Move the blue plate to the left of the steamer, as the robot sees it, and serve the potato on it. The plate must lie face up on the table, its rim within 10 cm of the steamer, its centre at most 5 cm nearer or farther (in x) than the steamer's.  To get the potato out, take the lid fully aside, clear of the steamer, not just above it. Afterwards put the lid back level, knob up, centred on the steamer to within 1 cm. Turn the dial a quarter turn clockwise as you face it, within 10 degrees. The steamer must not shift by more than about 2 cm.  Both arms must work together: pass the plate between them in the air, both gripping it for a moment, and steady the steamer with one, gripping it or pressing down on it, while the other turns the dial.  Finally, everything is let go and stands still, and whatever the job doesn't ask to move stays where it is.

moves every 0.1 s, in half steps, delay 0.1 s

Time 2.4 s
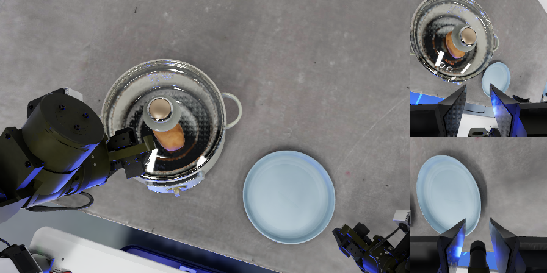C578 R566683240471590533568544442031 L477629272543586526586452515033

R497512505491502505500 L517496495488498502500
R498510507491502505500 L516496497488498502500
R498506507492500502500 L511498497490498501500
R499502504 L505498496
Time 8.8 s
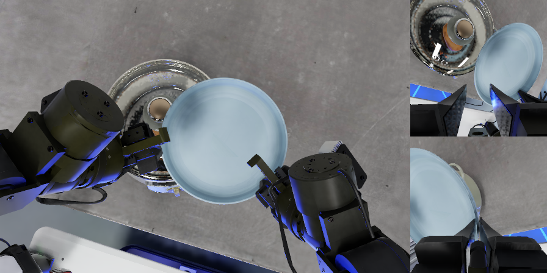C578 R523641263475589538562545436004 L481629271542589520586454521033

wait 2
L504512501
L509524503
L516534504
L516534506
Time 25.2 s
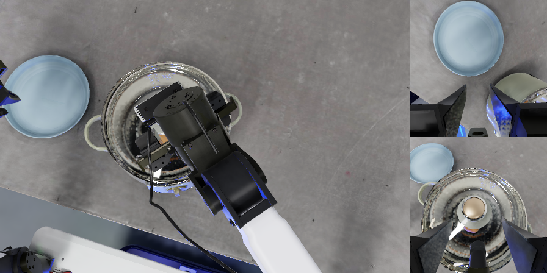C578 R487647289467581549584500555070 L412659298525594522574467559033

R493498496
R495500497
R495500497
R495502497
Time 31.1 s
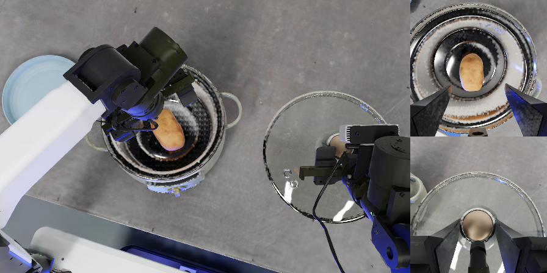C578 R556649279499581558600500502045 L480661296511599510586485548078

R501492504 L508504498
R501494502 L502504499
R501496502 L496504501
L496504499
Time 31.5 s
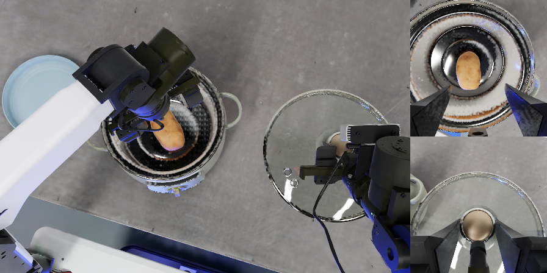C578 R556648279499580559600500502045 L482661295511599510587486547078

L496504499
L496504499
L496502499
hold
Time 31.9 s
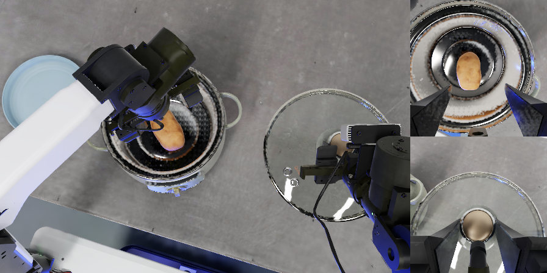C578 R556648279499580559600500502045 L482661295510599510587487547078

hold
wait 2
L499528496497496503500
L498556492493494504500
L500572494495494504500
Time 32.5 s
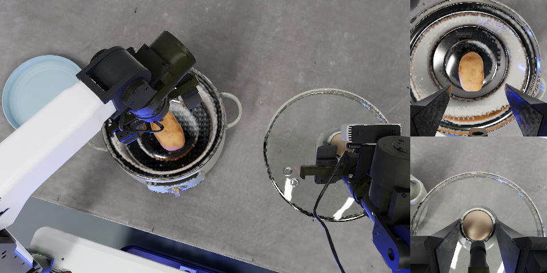C578 R556648279498580559600500502045 L480667294507600507587491549078

L503572497496496501500
L504560499
L504556501499498498500
L507554502
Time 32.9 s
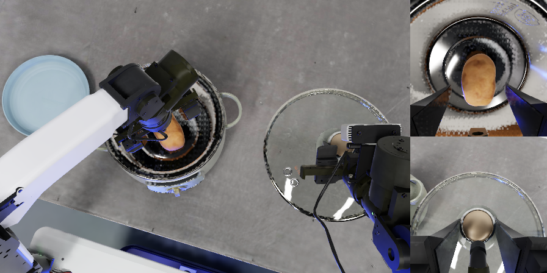C578 R556648279498580559600500502045 L480678293504600505586494551078

L507542502
L506528505
L506512505501500498460
L505506503501500498460
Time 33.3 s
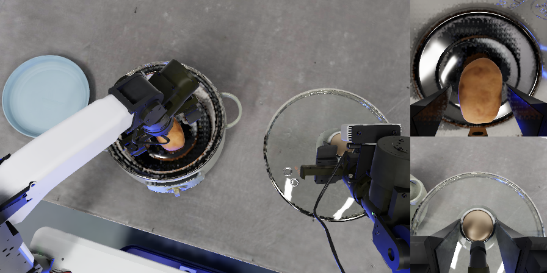C578 R556648279498580559600500502045 L480686293505600505586494551065

L504500501499500498460
L502498499499500498460
L502498499499500498460
L502498499499500498460
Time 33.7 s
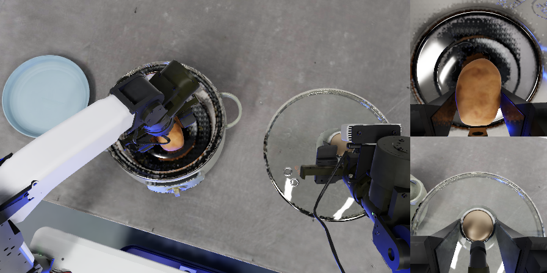C578 R556648279498580559600500502045 L480686293505600505586493551051

L502472499
L502444499
L498410501503500497490
L494390500
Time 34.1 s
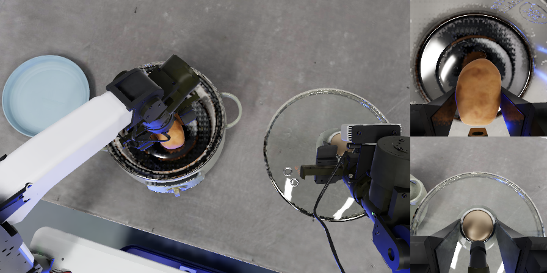C578 R556648279498580559600500502045 L481678294506600506585492551051

L487380500507500494490
L480384497507500494490
L484428496
L492474494
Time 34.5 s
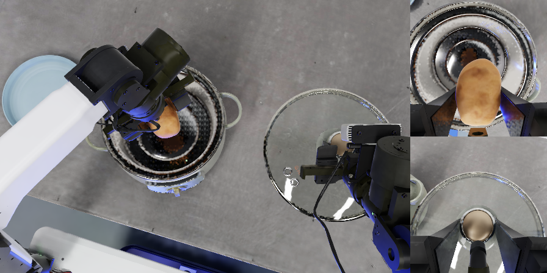C578 R556648279498580559600500502045 L480658295510599510584486552051

L496500495
hold
hold
hold
L471500509502504499490
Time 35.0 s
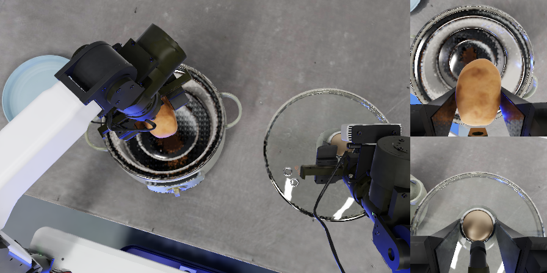C578 R556648279498580560600500502045 L479657294510599510585486551051

L445500519502506501490
R482500503500496500490 L428498526504508501490
R466500506500492500490 L428498526504512501490
R457500509499490498490 L430498525504512501490
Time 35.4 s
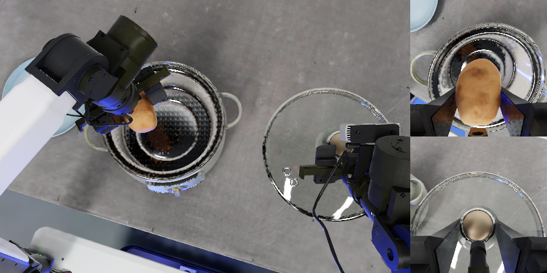C578 R553648280497580560600500504045 L466658297509599509587488549051

R469502507 L453498518502510501490
R463504509500494500490 L453496518502510501490
R449504511500492500490 L441498520502510501490
R432502516500486500490 L428498524504510501490
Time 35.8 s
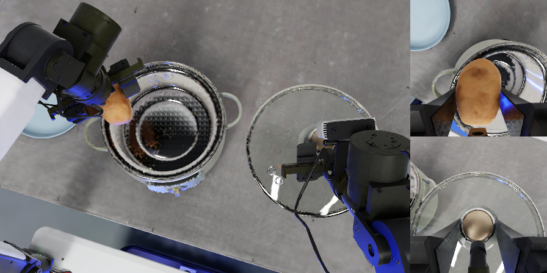C578 R546648282494580559599500510045 L455658301508599509589489544051

R450500513498490501490 L451498517504510501490
R452500512498492501490 L453498518504512501490
R449502511499492498490 L444498521504512501490
R434506511498488499490 L428498526504510501490
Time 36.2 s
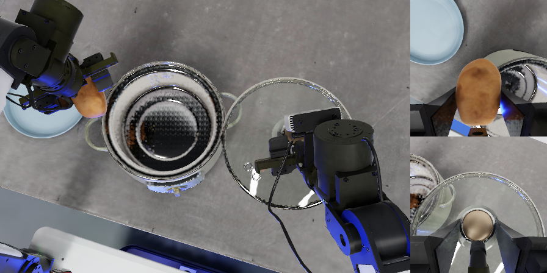C578 R535647285489580559598500518045 L444658305507599510591489539051

R450506509498490501490 L451496519504508501490
R450504509498490501490 L453502518504510499490
R450504513499492498490 L444506521504512499490
R434504516499488498490 L428510526502512501490
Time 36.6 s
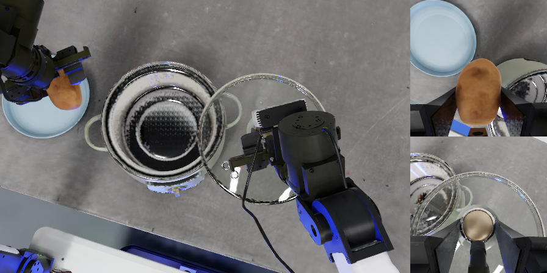C578 R524647287484580558596500526045 L432658308508599511593489535051

R450504507498490501490 L453508518502510501490
R452504506498490499490 L460520518502510501490
R447504512499490496490 L454532522502510499490
R434506516499488498490 L442542523500510500490
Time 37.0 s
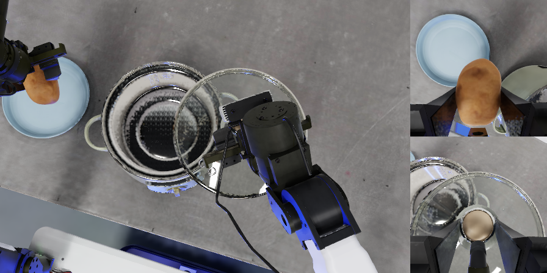C578 R513647290480580557594500534045 L422662311507599510595490530051

R452508506498490499490 L463530517500508500490
R454506505498488499490 L479538513500508500490
R449506511497488497490 L483556511498508499490
R433506514499486498490 L477572513496508499490
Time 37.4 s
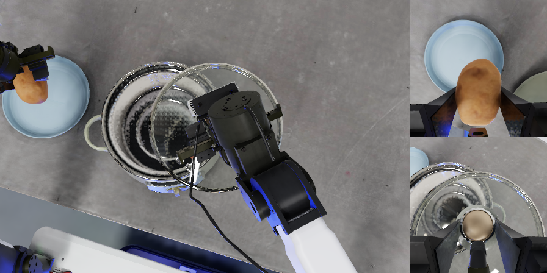C578 R502647293475580555591500542045 L415671313507600507596492527051

R451508504498490499490 L486548510498506499490
R451508504497488497490 L491548511499506498490
R442506509497486497490 L490560509499504498490
R433508514499486496490 L488576508496504499490
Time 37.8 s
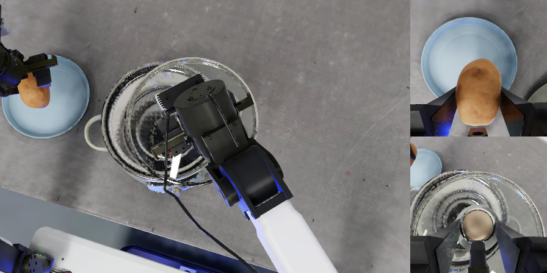C578 R492647294470580553587501548045 L413681314507600504597493524051

R455512503497490497490 L494548508
R460528499495490497490 L498540509
R456542505497490497490 L498546509
R466552506499492498490 L499544504
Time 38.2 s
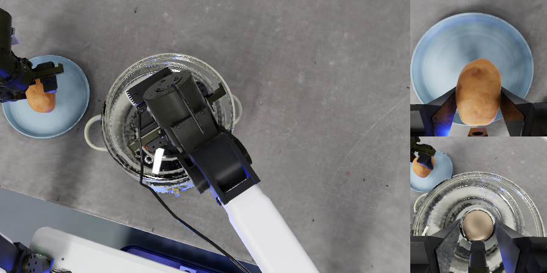C578 R481651297467580550583500555045 L411693315507600501597493522051

R484552501 L500530506
R495536497 L500512506
R502520499 L499504504
R502512499499502498522 L501500504502500499525
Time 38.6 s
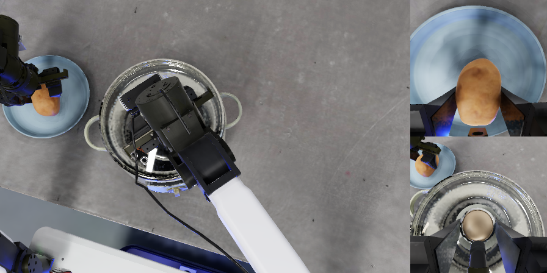C578 R479657297465580549582501557046 L411697314507600501597493522051

R502510499499502498522 L501500502500500500525
R501510498497500497518 L501500502500500500520
R509528487489500493500
R510538484489500491500 L501500504
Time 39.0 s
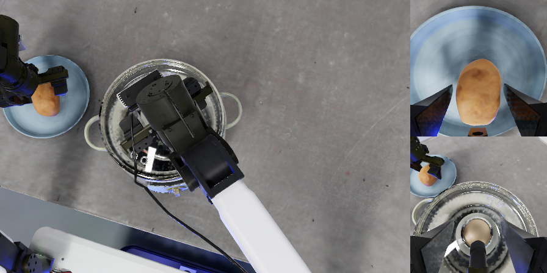C578 R478653299462576553582500557066 L411697314507600501597493522074

R511544482486500489500
R509534487489500493500
R511502482494500495500 L501482502
R517478474 L501466502
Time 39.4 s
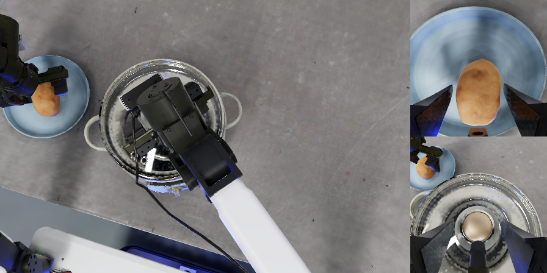C578 R479657297465580549582500557066 L411696316507600502597493522074

R526446461 L499444498
R530426453 L500430494
R522452468 L500440494
R510484484 L500460492
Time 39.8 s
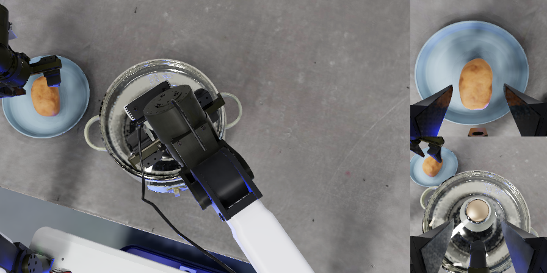C578 R484646290465579550582500557066 L411685317507600503597493522074

R503504495 L500474492
L500478494
L501480496
L499482496
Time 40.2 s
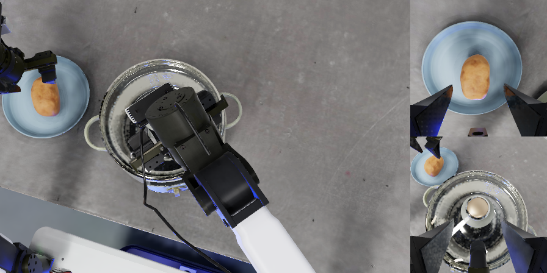C578 R484646290465580549582500557066 L411681316507600502597493522074

L499480496
L499480496
L499486496
L499494496
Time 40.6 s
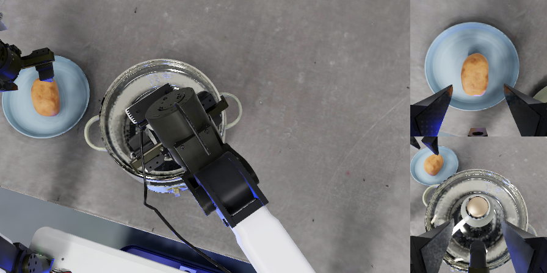C578 R484647290466580549582500557066 L411679316507600502597493522074

L499496498
L499496498
L499496498
L499496498
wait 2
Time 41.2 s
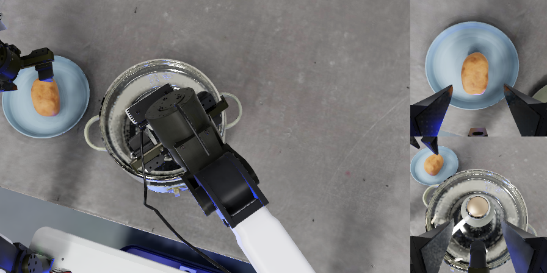C578 R484647290466580549582500557066 L411678316507600502597493522074

hold
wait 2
R506508479507504502500 L510488484501500496494
R513518459514510506500 L520478469502500493494
R514516450522514510491 L529470456501500489486
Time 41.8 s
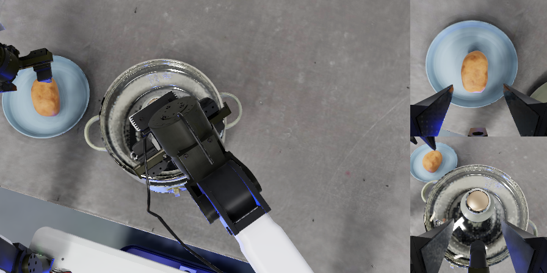C578 R487650285467579551583498555066 L412675313508600503597491522070

R512514448525516515491 L533468450500502487489
R512512457523516514495 L532472455498500488494
R514512456525518513493 L532470453498500488489
R515516452527518515494 L533470450500500487489
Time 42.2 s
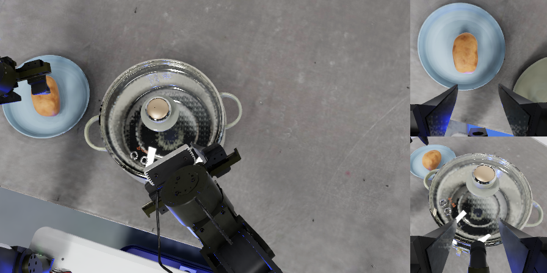C578 R490655273468569564588496548055 L418669305515599504597484521054

R514512456523516514500 L530472453500500487494
R511514459525518515493 L534470452498498488489
R510522455527520515493 L538468447498498486489
R506520465522516512500 L532472455498500488494
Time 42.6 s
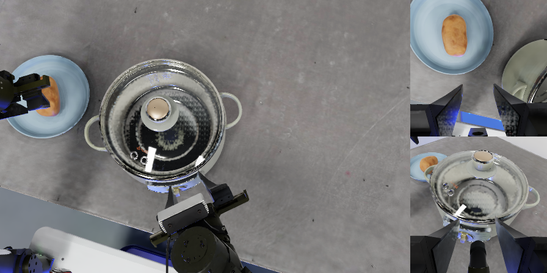C578 R492661262470557577592494540046 L424662296523597506595477521039

R499522477523516514493 L540486461499500490490
R494528481525518515493 L547498463499498490490
R494530481523516514500 L549498467501498489495
R493522492519514513492 L538508480500498492495
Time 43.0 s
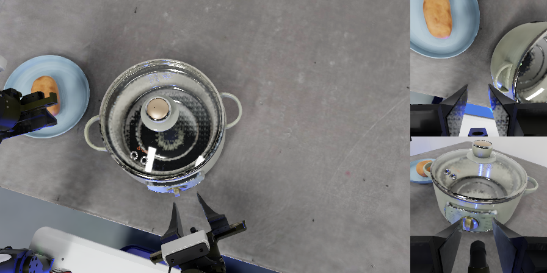C578 R492668256474545586595494531040 L431660288528596505594471520029

R491516498516512512493 L531516493500498494500
R492516500512510511500 L527518498
R494512500511508509500 L523514499
R496510501509506508500 L519512501
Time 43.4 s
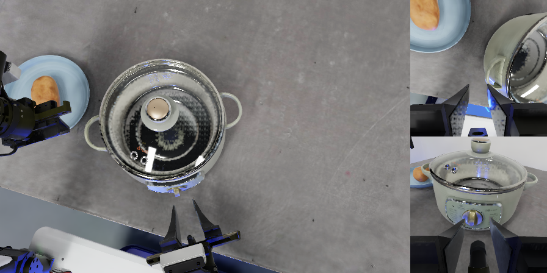C578 R490672255477536590597497526033 L436662286531595505593469521025

R496510501508506506500 L515510500501498498500
R496510499506506505500 L515510500
R496510499506504505500 L516510499
R498510499506504505500 L516510499499500496500
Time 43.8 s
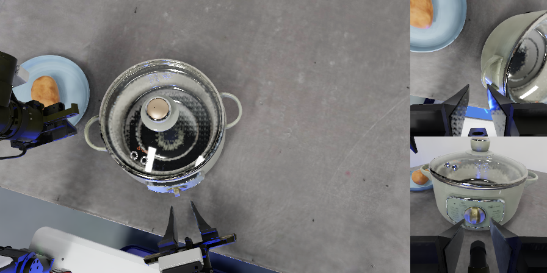C578 R489675255479533592597498523033 L439664286531595506593468521025

R498506501505504503500 L510506499
L504504501
L504504501
L502504501
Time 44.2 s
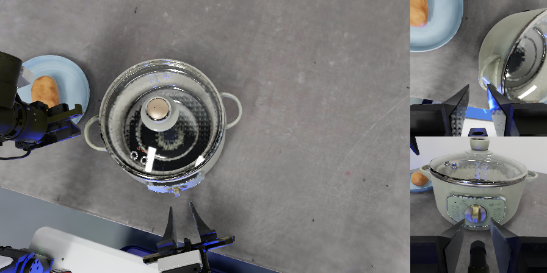C578 R489676255479531593598498522033 L439664286532594505592467521025

L502504499
hold
hold
hold
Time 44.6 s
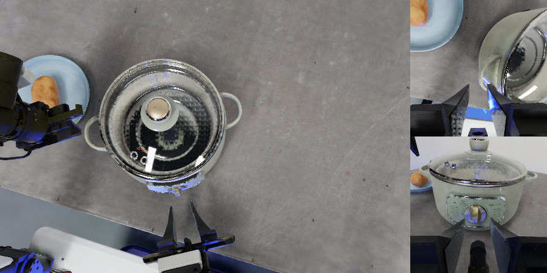C578 R489676255480530593598498522033 L440665286533594505592467521025

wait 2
R493508511 L508512500
R485514519499500498500 L515526500
R487514525499498498493 L515532502
R490508524500498500493 L510528505
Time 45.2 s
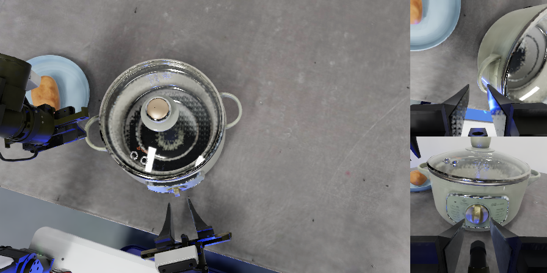C578 R487678258480531593598497522031 L442669285533594504592467521025

R494504521 L508522506
R494502514 L506516505
R495502510 L503514503
R496502507 L503516503
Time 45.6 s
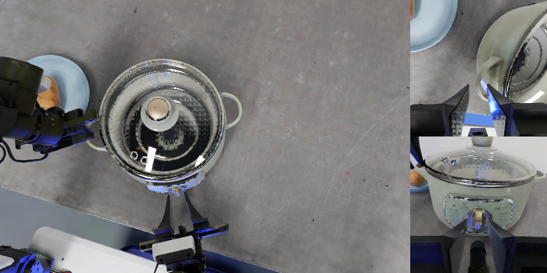C578 R487679261480531593598497522027 L444672286533594505592466521025

R498502507 L503516503
R498502509 L501516504
R498502509 L501514504
R498502509500498500483 L499508504503500503476
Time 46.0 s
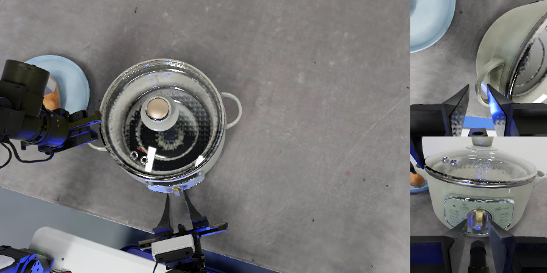C578 R486679261480530593598497521027 L444675286533594505592466521025

R498502507498498501483 L499504502503500503476
R495502506498498501490 L494502502501498504489
R499504504498498501495 L496502499501502504490
R499504504498498501495 L496502499501502504490
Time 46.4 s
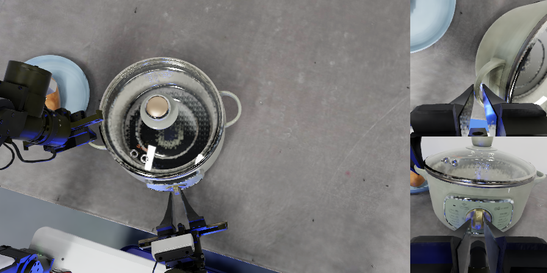C578 R486679261481530593598497521016 L445675287534594506591466523012

R499504504498498501495 L496502499
R499502504498498501504 L496502499
R499504504 L496502499
R499504504 L496502499
R499504504 L496502499
R499504504
R499502504
R499502504
R499504504
R499504504
R499504504
R499502504
R499504504
R499504504
R499502504497500509500
R499502502495500518500
R501502502493502531500
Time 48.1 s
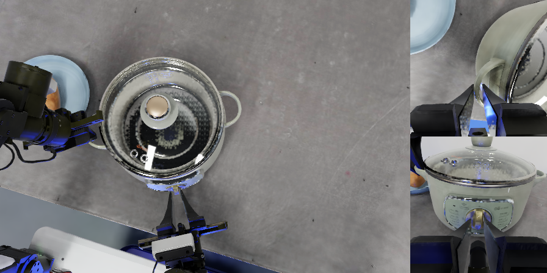C578 R486679262480530593598501521016 L445675287533594507592466521012

R501502502489502539500
R501502502488502543500
R499502502488504543500
R499502502488506543500
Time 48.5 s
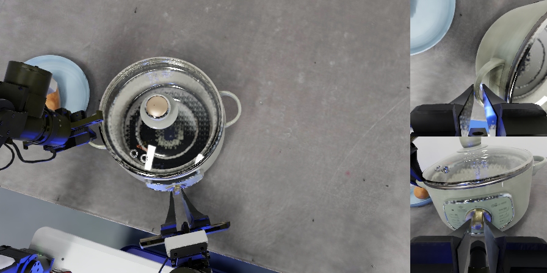C578 R486679262475530592595526518016 L445675287533594507592466521012

R498502501488506543500
R501502502488508543500
R501502502488508543500
R501502502488510543500
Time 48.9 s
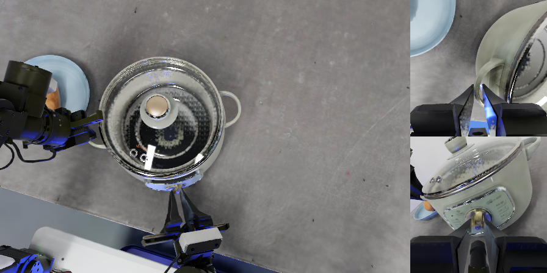C578 R486679262472529592587547511016 L445675287532594507592467520012

R500500500486510544500
R500500500485510542500
R501502502485510542500
R501502502485508542500
